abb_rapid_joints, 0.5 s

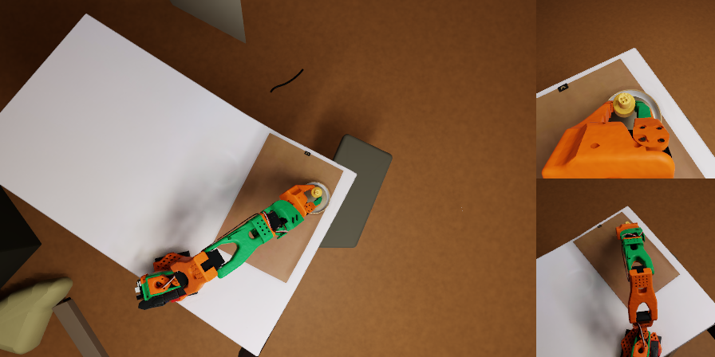R joints -20 34 -9 19 -87, 333 112 45, 68 24 -70, 33 -94 0, 23. Camera 224 114 883, 2 7 -100, 97 -23 0
MoveAbsJ [-19.5,34.2,-9.3,19.4,-87.4], vmax, fine, tool0;
g_MoveTo 22.7;

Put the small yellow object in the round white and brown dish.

MoveAbsJ [-18.8,34.6,-10.0,20.1,-87.4], vmax, fine, tool0;
g_MoveTo 8.8;
